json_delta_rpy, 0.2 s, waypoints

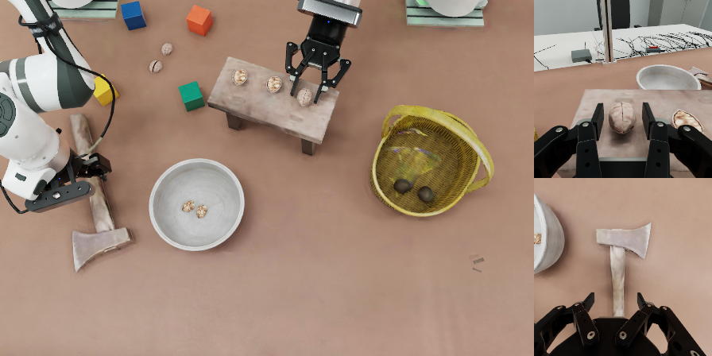R 589 -376 83, 1 0 -100, 35 -94 0, 88. L 424 109 218, 91 -31 -29, -32 -95 0, 48. Camera 873 49 1033, -31 -2 -95, -3 100 -1

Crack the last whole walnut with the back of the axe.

{"right": {"position": {"x": 0.1, "y": -2.0, "z": -58.0}, "rotation": {"roll": -0.2, "pitch": 0.3, "yaw": 0.2}}, "left": {"position": {"x": 1.5, "y": 2.0, "z": -2.6}, "rotation": {"roll": 0.0, "pitch": 0.8, "yaw": -0.3}, "grip": 0.40}}
